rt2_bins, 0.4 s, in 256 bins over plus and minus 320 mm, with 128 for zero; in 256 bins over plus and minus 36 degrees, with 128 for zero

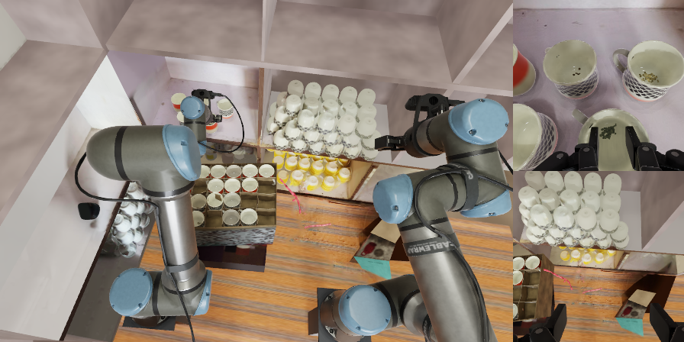R 376 -370 408, 46 -1 -89, 0 -100 1, 88. L 718 227 62, 55 -1 -83, -1 -100 0, 32. Camera -102 -25 1056, 51 3 -86, 7 -100 1

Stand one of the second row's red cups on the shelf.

0 128 128 128 128 128 128 0 128 128 128 128 128 128 178
